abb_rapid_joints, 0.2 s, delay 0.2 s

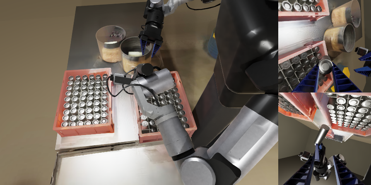R joints -14 -66 24 -92 -140 63 -29, 319 -165 273, 14 90 -41, -95 1 -30, 44. L joints -36 40 -37 -118 58 62 27, 357 -33 250, 28 -67 -69, -4 -73 69, 29. Camera 296 468 860, 6 -57 -82, -99 -10 0
T_ROB_R: MoveAbsJ [-14.2,-66.5,23.9,-91.6,-139.9,62.6,-29.2], vmax, fine, tool0;
T_ROB_R: g_MoveTo 44.1;
T_ROB_L: MoveAbsJ [-35.8,40.3,-36.6,-117.6,57.6,61.8,27.1], vmax, fine, tool0;
T_ROB_L: g_MoveTo 29.2;

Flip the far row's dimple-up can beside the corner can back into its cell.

T_ROB_R: MoveAbsJ [-15.5,-64.9,25.9,-94.3,-137.8,59.1,-27.2], vmax, fine, tool0;
T_ROB_R: g_MoveTo 45.0;
T_ROB_L: MoveAbsJ [-22.8,41.3,-28.6,-117.9,67.3,52.4,29.9], vmax, fine, tool0;
T_ROB_L: g_MoveTo 0.0;
